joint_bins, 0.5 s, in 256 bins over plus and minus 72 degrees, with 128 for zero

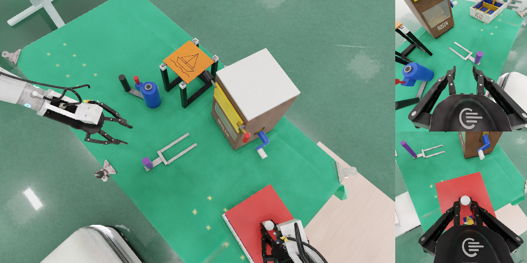R joints 73 -39 -37 63 -90 -77 23, 446 -235 140, 26 51 -82, 88 -47 0, 24. L joints -56 14 84 -79 5 34 44, 336 246 119, 43 -59 -69, -85 -52 -8, 49. Camera 307 -105 895, 24 25 -94, 72 -69 0

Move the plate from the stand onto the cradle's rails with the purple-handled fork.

128 128 128 128 128 128 128 0 157 141 115 146 104 148 158 129
